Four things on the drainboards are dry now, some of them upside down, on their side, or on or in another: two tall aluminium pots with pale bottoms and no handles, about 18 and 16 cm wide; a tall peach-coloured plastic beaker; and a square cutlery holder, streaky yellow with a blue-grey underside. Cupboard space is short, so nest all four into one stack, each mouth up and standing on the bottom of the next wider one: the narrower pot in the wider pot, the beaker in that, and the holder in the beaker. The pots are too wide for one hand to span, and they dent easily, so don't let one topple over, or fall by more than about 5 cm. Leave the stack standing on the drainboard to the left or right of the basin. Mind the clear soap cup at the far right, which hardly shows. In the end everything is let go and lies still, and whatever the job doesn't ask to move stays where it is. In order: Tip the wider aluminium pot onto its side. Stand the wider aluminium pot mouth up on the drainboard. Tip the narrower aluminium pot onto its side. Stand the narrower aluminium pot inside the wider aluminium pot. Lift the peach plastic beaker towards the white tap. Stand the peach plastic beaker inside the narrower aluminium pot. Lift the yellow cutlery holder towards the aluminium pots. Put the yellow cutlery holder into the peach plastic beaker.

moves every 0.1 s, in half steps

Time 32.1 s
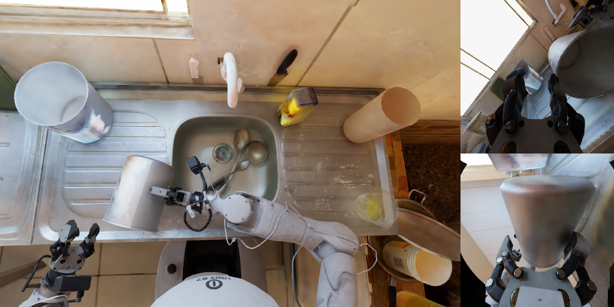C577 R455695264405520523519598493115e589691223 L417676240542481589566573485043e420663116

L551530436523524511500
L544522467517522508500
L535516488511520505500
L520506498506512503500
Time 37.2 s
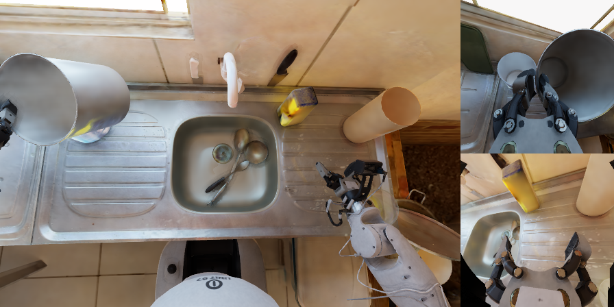C577 R596685288492540591597524498119e630636164 L398618301507545589595470508006e368631182

R619528548540556465500 L433450528461464493495
R612534559536560466500 L427454529461462495495
R591532568528554468500 L427470531460460499495
R579532569521550471500 L427478533460458501495
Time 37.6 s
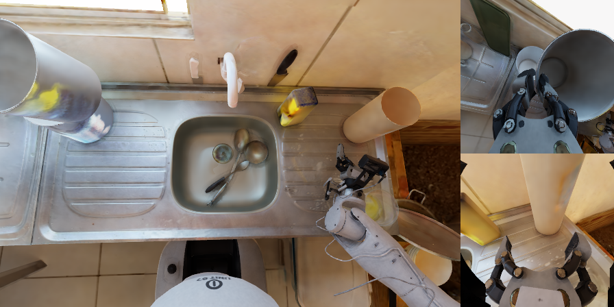C577 R620689299540512591591505460119e632644183 L384612306487571570587474542006e376604192

R553518558516536480500 L439490529462462502495
R531516543509522487500 L449494526466466504495
R517508522503510494500 L466498520476476505495
R503502508 L478498517484484504495e559460541
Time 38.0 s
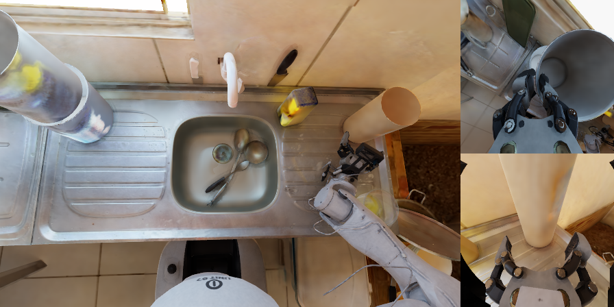C577 R626691306553503585585501447119e630650197 L376613310474584548577487563006e389590205

R500500502 L491498507492492503495e536474518
L490490501500496504495
L496490500
L500490500
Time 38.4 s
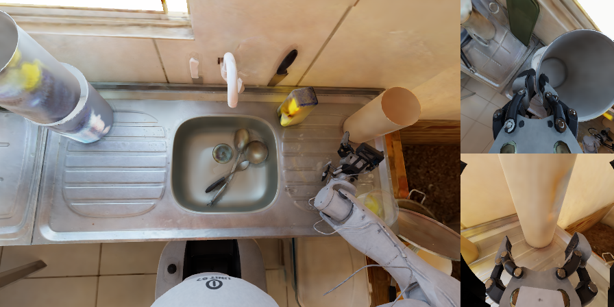C577 R626691306553503585585501447119e630650197 L374613311472584546575490565006e393587207

L502490502
L502490502
L500492500
L500494500
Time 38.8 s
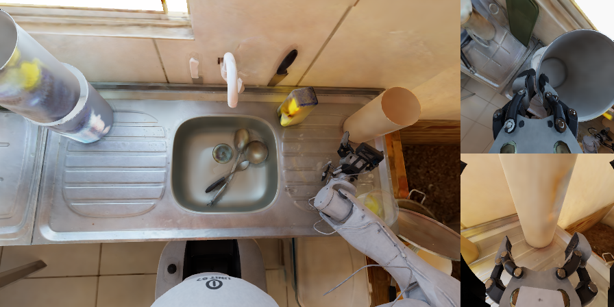C577 R626691306553503585585501447119e630651197 L375612311472584546575489565006e393587207

L500496500
hold
hold
R503500508 L500500502502498504495
R508500515 L500500502505498507495
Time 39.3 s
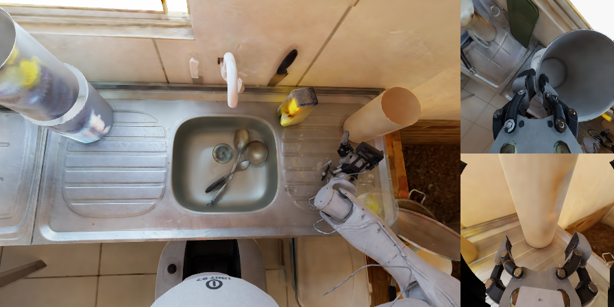C577 R626691307553504585585501447119e629651197 L375612311470583548575489565006e393587206

R518500530 L500504500510500515495
R527498543 L496504500516500518495
R532498553 L502514500514502516495e480502466
R535496554 L504522500512502513495e485502472
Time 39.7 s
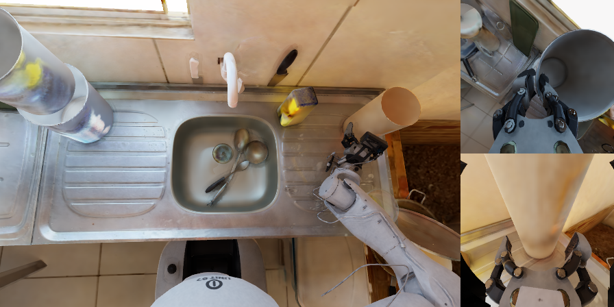C577 R631692316552504585585501448119e628652202 L374613312462574556576491564006e389588201

R530496549 L500532498505500509495
R527496541 L498540498
R517498526 L500546504496500500495
R512498515 L497550508492500499495
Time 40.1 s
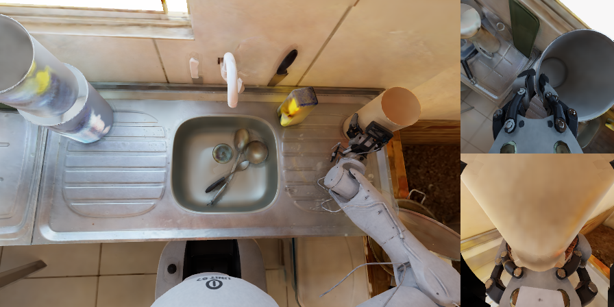C577 R636692323553503585585501447119e627652206 L374620312460573556576492564006e387590200

R505500507 L496560515490500497495
L492566519488498497495
R500500500500500500460 L494580517488498497495e505510528
R500500500500500500460 L496588515492500499495
